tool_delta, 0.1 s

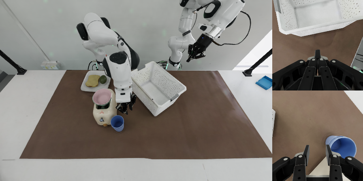R -41 606 288, 9 98 -20, -69 -8 -72, 36. L 352 469 589, -38 91 -17, -41 0 91, 1. Camera 790, 1 81 59, 100 -1 0

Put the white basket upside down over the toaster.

R485424441502531511509 L500500500500500500499
